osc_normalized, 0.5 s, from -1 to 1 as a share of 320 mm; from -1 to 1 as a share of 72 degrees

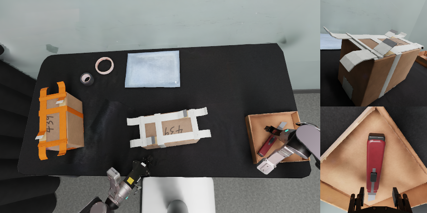R 402 -408 44, 20 -16 -97, 62 78 0, 53. L 306 106 37, 78 -57 -26, -50 -82 28, 0. Camera 288 -4 863, 28 9 -96, 2 -100 -8

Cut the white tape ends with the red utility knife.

[-0.005, -0.020, -0.056, 0.000, -0.003, -0.024, -0.51, 0.001, 0.000, 0.000, 0.000, 0.000, 0.000, 1.00]
